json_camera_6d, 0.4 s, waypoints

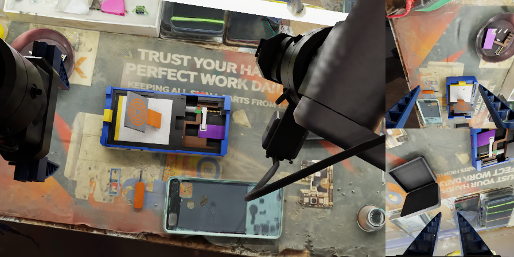R 134 -89 720, 0 -15 99, -94 -33 -5, 28. L -172 -4 705, 9 20 98, 8 -98 19, 100. Camera 789, 0 -19 -98
{"right": {"position": [0.134, -0.089, 0.720], "rotation": [-0.334, 0.933, 0.135, -0.943, -0.329, -0.052], "gripper": 0.028}, "left": {"position": [-0.172, -0.004, 0.705], "rotation": [-0.993, -0.064, 0.103, 0.083, -0.978, 0.194], "gripper": 0.100}}

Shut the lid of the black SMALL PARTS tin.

{"right": {"position": [0.182, -0.099, 0.729], "rotation": [0.036, 0.971, 0.237, -0.999, 0.038, -0.005], "gripper": 0.029}, "left": {"position": [-0.172, -0.004, 0.705], "rotation": [-0.993, -0.064, 0.103, 0.083, -0.978, 0.193], "gripper": 0.101}}
